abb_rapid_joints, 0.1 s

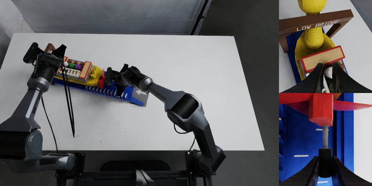R joints 62 132 -100 -1 37 -34, 389 90 52, 32 33 -89, 94 -23 25, 16. L joints -6 91 -73 29 46 -78, 416 358 203, 55 33 -77, 77 -55 32, 12. Camera -6 2 851, 38 -2 -92, -1 -100 2
T_ROB_R: MoveAbsJ [61.5,132.0,-100.1,-0.8,37.4,-34.5], vmax, fine, tool0;
T_ROB_R: g_MoveTo 16.2;
T_ROB_L: MoveAbsJ [-6.0,91.5,-73.0,29.1,45.7,-78.5], vmax, fine, tool0;
T_ROB_L: g_MoveTo 11.9;

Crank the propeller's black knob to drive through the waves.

T_ROB_R: MoveAbsJ [61.9,133.1,-100.9,-1.7,37.0,-33.9], vmax, fine, tool0;
T_ROB_R: g_MoveTo 0.0;
T_ROB_L: g_MoveTo 12.2;
